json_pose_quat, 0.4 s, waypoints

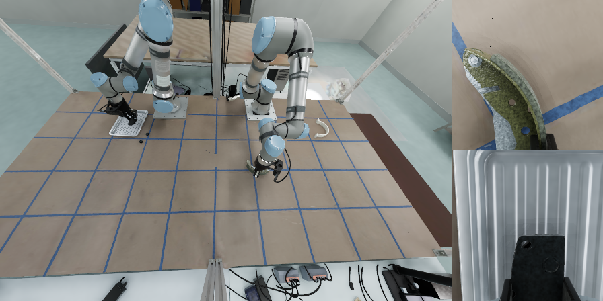R 174 -606 47, -1 0 -100, -5 -100 0, 40. L 583 241 57, 0 0 -100, 90 -44 0, 9. Camera 866 9 805, -50 7 -86, 3 100 6
{"right": {"position": [0.174, -0.606, 0.047], "rotation": [0.000, -1.000, 0.024, 0.004], "gripper": 0.040}, "left": {"position": [0.583, 0.241, 0.057], "rotation": [0.001, 0.850, 0.527, 0.000], "gripper": 0.009}}

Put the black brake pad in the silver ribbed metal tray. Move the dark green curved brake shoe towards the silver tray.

{"right": {"gripper": 0.000}, "left": {"position": [0.506, 0.055, 0.058], "rotation": [0.001, 0.910, 0.415, 0.000], "gripper": 0.000}}
